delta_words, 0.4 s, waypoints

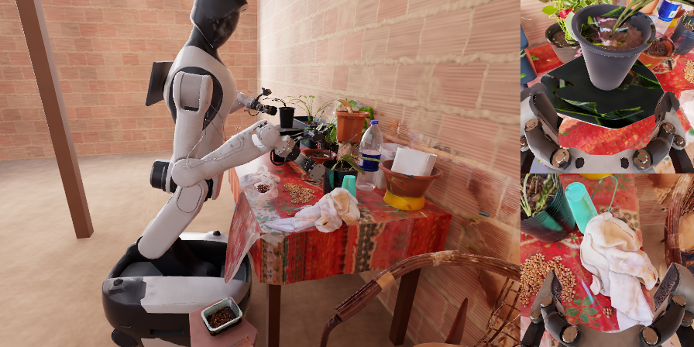R 222 367 1026, 80 59 9, 14 -3 -99, 120. L 87 260 1823, 88 31 -36, -34 -10 -93, 120. Camera 549, 0 34 94, 100 0 0

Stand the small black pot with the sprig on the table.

L right 74 down 25 near 35 cw 8 tipright 13
